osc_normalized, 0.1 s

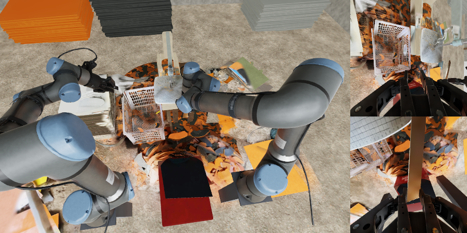R 444 -113 64, -23 8 -97, -34 -94 1, 30. L 576 281 195, 22 -52 -83, 1 -85 53, 31. Camera -74 17 934, 50 -6 -86, -13 -99 0

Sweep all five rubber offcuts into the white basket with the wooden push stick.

[-0.004, 0.002, 0.003, -0.001, -0.002, 0.007, 0.99, 0.000, 0.000, 0.000, 0.000, 0.000, 0.000, 0.30]
